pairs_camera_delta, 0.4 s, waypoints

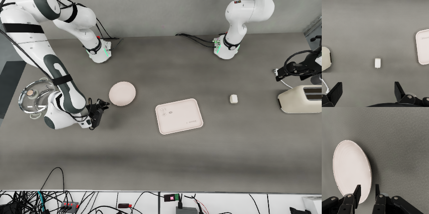R -370 -10 927, 40 -24 89, -41 82 40, 29. L 516 -113 546, 8 28 96, -100 2 7, 89. Camera 937, -5 -34 -94

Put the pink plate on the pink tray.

R: position x=+26 y=-17 z=+60 grip=-1
